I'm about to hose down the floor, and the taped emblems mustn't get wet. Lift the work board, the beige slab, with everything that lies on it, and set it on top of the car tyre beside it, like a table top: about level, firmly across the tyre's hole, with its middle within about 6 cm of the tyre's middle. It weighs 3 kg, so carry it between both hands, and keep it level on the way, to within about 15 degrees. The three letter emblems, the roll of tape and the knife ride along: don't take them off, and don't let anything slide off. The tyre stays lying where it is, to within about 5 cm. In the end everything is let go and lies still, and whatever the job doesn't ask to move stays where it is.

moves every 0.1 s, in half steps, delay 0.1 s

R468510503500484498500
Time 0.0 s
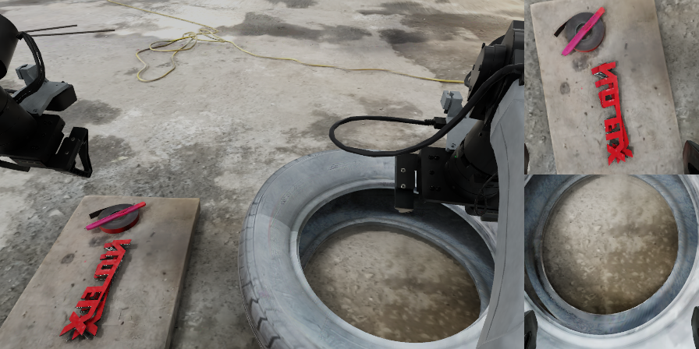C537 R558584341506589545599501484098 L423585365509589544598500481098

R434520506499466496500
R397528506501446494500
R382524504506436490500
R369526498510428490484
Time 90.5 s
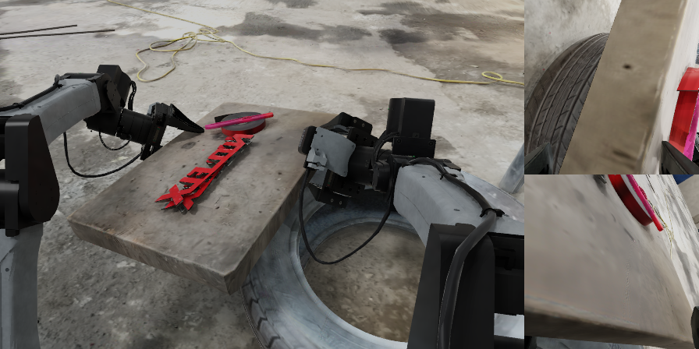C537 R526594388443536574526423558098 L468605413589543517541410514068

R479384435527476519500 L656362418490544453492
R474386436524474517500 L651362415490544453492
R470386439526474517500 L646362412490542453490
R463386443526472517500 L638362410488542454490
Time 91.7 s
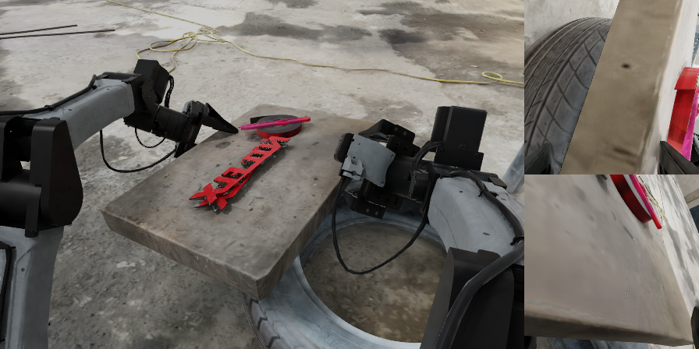C537 R540593382452537580530422555098 L484604412590543511542410511066

R423388458525462521500 L595366413488538456500
R432394454525464521500 L612358405490540453500
R440398450523466520500 L627348400490542453500
R454400443525470519500 L642350391490546455500
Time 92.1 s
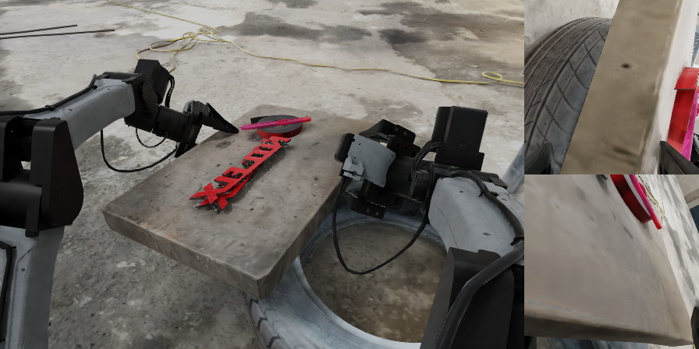C537 R541593382454537580530421554097 L486604413590542511542410509066

R458402440525470519500 L648354383487548458500
R464400438525470519500 L658352381489548457500
R466400438524470517500 L665354375490550455500
R468400438526472517500 L670356370490550457500
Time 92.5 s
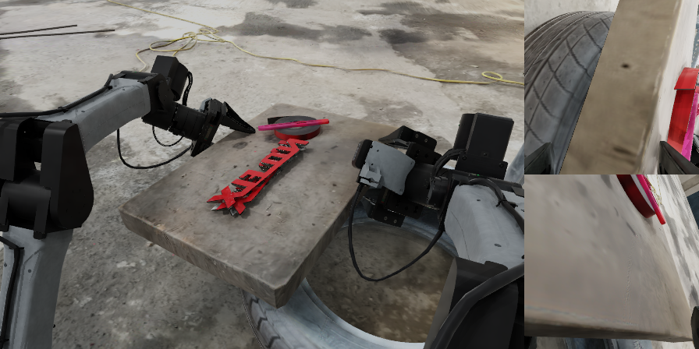C537 R549594378459539583532421553097 L494603411589544509543410506066

R464400438528470516500 L669358364489552459500
R460400439529470518500 L667362358485552462500
R458398442531468518500 L669362356487552462500
R454396443531466518500 L668362352489552461500
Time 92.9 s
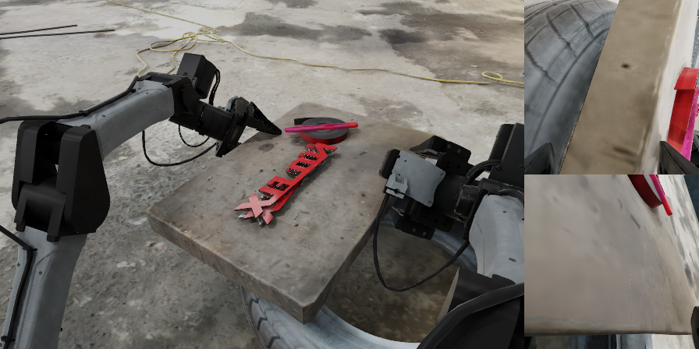C537 R560596373469541586534421551097 L507603409590544506544410500066

R449394446533464517500 L665360349491552461500
R440392452535462519500 L659360348491550461500
R431390458537460520500 L651360348490550463500
R420390462538456522500 L640362348490548463500
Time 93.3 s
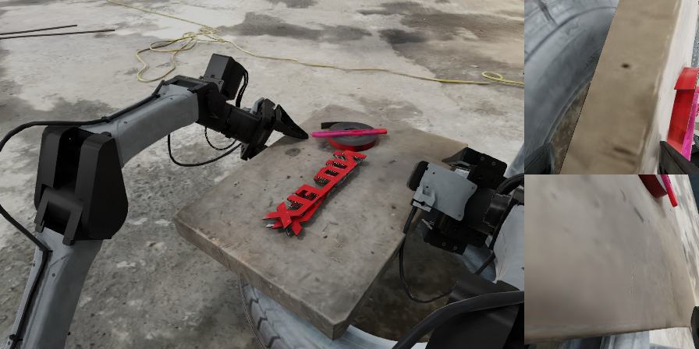C537 R572597366481544588535419548097 L520602406590544503544411495066

R411390467536454523500 L632364348488548464500
R396388474536450525500 L617366351486546464500
R385384480537446527500 L603366356485546462500
R378382484537444527500 L594366358484544463500
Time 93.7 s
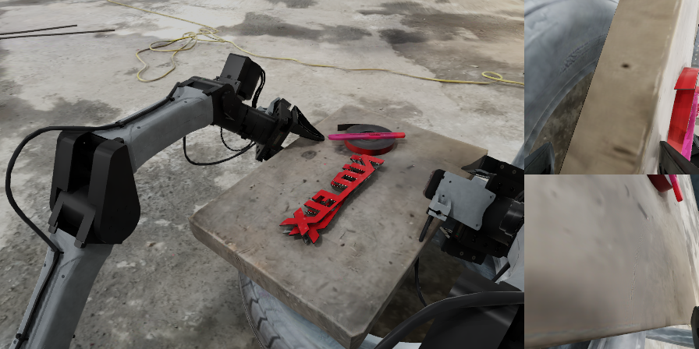C537 R576598364485545588534419547097 L525603404589545502545411493066

R376382487537444529500 L592366359484544463500
R376380487537446529500 L592366359484546465500
R377378488539446530500 L592368359482546465500
R377378488539446530500 L592366359484546463500
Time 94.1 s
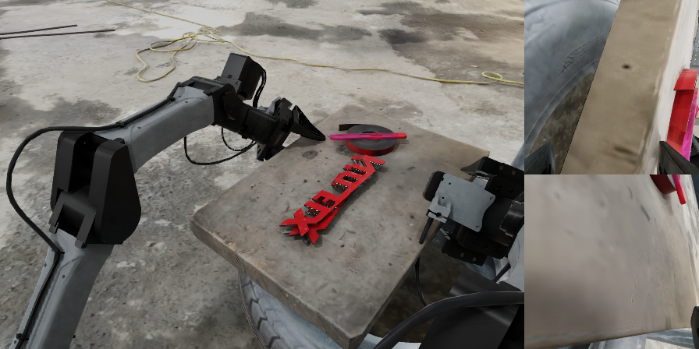C537 R576598364485545588533419548097 L525602404589545503545411493066

R379378488538446531500 L592366359485546462500
R376380487538446531500 L590368359484546463500
R376380487538446531500 L589368357484546463500
R376380487538446531500 L589368357484546463500
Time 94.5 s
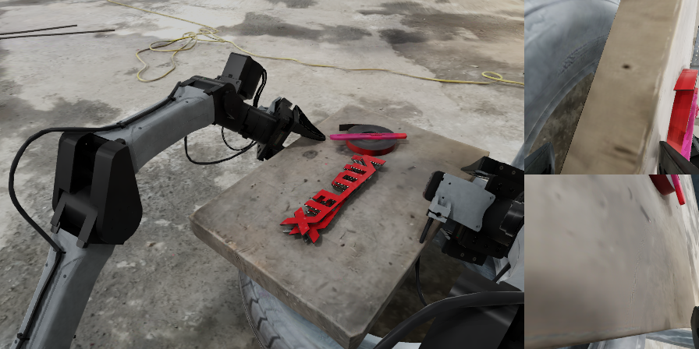C537 R576598364485545588533419548097 L526602404589545503545411493065

R382380483538448531500 L600368353484546463500
R387382480538448531500 L609366347484546463500
R399386477539452530500 L623370342486546464500
R407390476539452528500 L632372338486548464500
R411398477537454529500 L639378334486550466500
R414402480539452528500 L645380331486550466500
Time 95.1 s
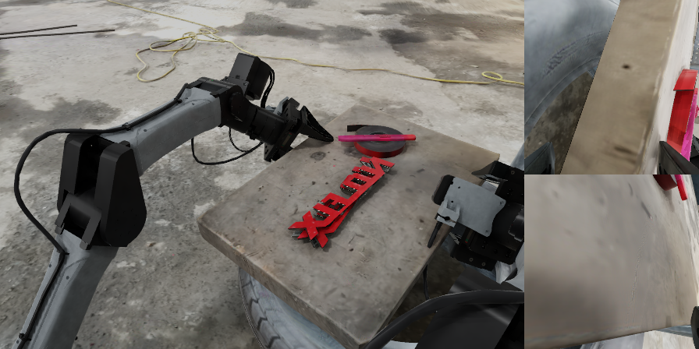C537 R581599361490545589534418546097 L531602403590544502544411490065

R416414484537452529500 L644382327488548466500
R418424490538452531500 L641386325489548468500
R415426496538450533500 L637388324489548468500
R411432503538450534500 L634390327489548468500
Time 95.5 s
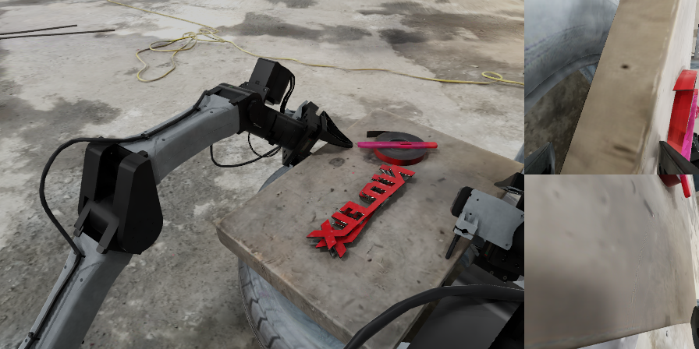C537 R588602356497547588535418545097 L540604400590545501544411486065

R403430507540448534500 L625400327485546469500
R398424510540446534500 L620406328483546469500
R388412515540444534500 L607398329481546469500
R381408518541442536500 L598396331479546470500
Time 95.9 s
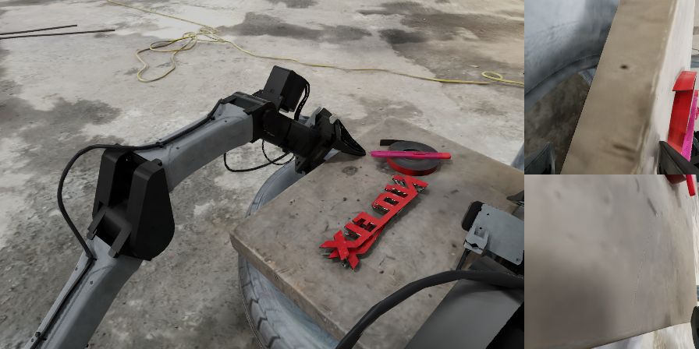C537 R592605354500548588534417545097 L545607399589545501545412483065

R378406521543442538500 L594394332477546470500
R378404521543442538500 L594394332477546470500
R377404519541442538500 L594394332477546470500
R377404519542442540500 L594392332477546470500
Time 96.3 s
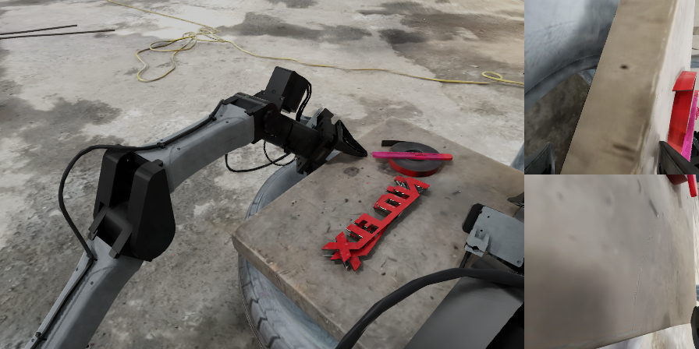C537 R592606354500547588534417545097 L545607399589545501545412483065

R377402519541444538500 L594394332477546470500
R377402519541444538500 L594392332477546470500
R377402519541444538500 L594392332477546470500
R377402519541444538500 L594390332477546470500
R378402521541444538500 L592390332477546470500
R378400521541444538500 L594388332479546468500
R378398521543442538500 L594386332479546468500
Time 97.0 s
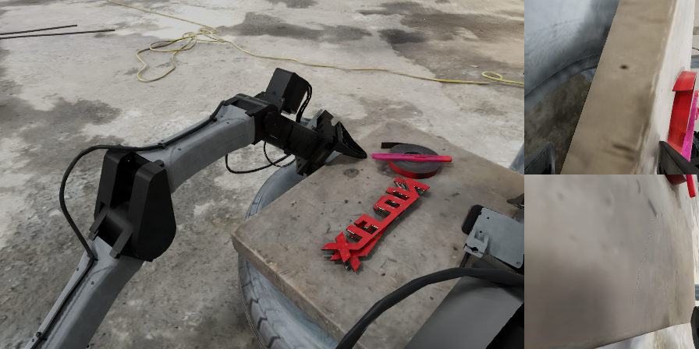C537 R592606354500548588534417545097 L545608399589546501545412484065

R378398521543442538500 L594386332479546468500
R378398521543442538500 L592386332479546468500
R378398521543442538500 L592386332479546470500
R378402521542442540500 L589376327479546468500
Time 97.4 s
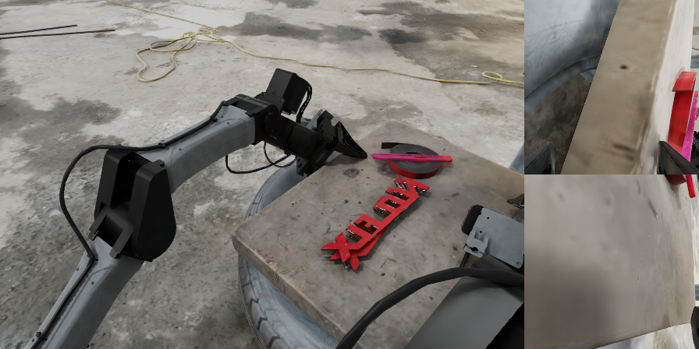C537 R592606354500548588534417545097 L545608400589546501545412484065

R376404521542442540500 L588362323482548465500
R378410521542442540500 L581346322485548462500
R380416521542444540500 L575326320489548459500
R382422520541444538500 L573324320491546459500
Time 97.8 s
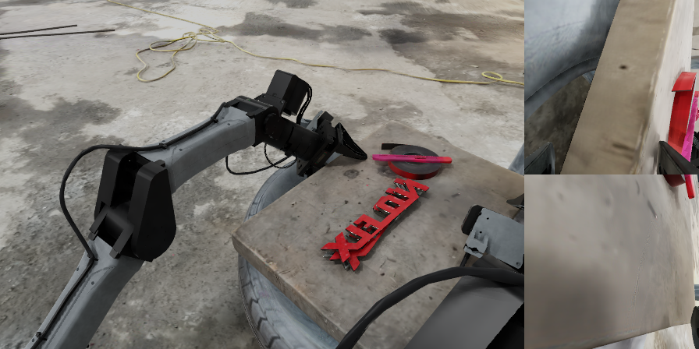C537 R592607354500548588534418545097 L545610400589545501545412484065

R384424522541446538500 L568318319493546459500
R390424522541448536500 L567314321495548458507
R395424523540450534500 L566308326497548458500
R402428522538452533500 L565308332499548457514
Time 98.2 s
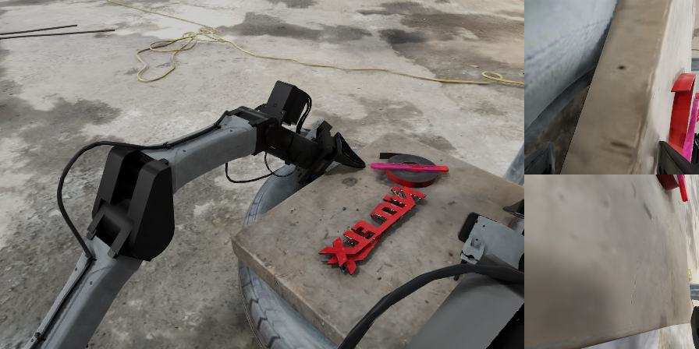C537 R592610354500548588534418545097 L545614400589546502546412485065

R408438520536456531500 L563316339501548457500
R420450518529462530500 L559334352502546461495
R434462515525468527500 L554354365500544465488
R441474513520474526500 L552366376501542467500
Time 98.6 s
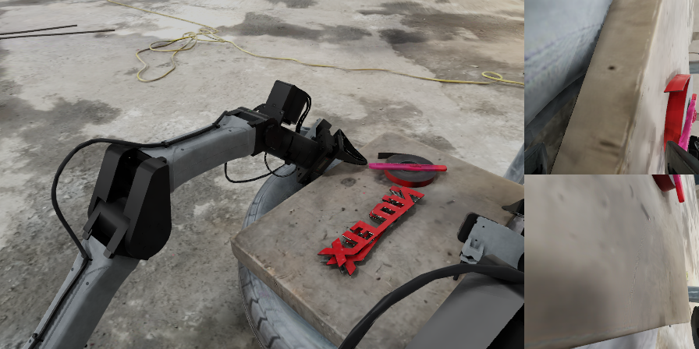C537 R592610354499547589534417544097 L545614400589546504546412485073

R451484509516478525500 L553376386501540469500
R455492508513480524500 L550384393502538471500
R459498507511482524500 L549392399500536471500
R459496507511482524500 L549392399500536471500
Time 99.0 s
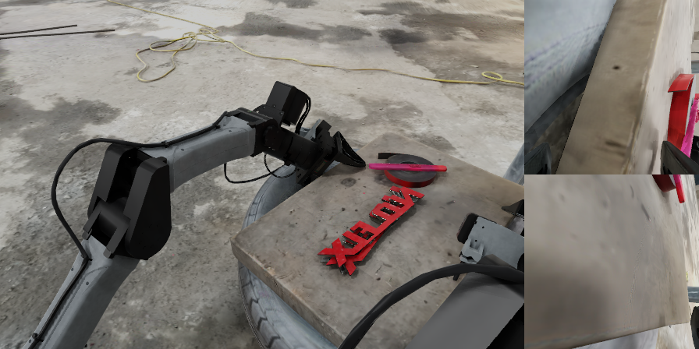C537 R592610354499547588533417544097 L545614400589546504546413484070

R459496507513482524500 L549392399500536471500
R459496507513482524500 L549390399500536471500
R459496507511482524500 L549390399498536472500
R459496507511482524500 L549390399498536472500
R459494507513482524500 L549390399500536471500
R459494507513482524500 L549390399500536471500
R459496507511482524500 L549390399498536472500
R474500504508488517500 L539418426499528478500
R490504500502496510500 L527444455500518484500
R507510492497502503500 L513466477504512489500
R525514484491508496500 L500486500505504495500
R532512477488510490500 L488496511503500497504
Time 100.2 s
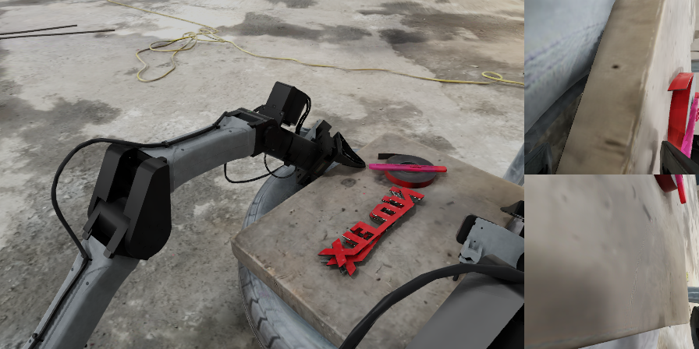C537 R591610354499547588533417545096 L545614400589546503546413483069

R538508469485512487500 L478506521504496499500
R539498465486512485500 L469502519502498500505
R543492462490514482500 L461500519
R544484457493514485500 L451492519500496502507
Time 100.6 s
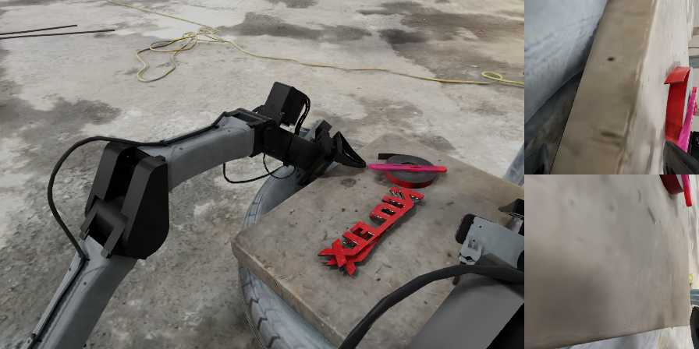C537 R591609353499551586530418549096 L544614399589545502545413482074

R541482454494512491500 L442484523502496502506
R541476454497514495500 L433472529504494499507
R541468452501514494500 L428464534508492498500
R535458455503514495500 L428452528508492498500
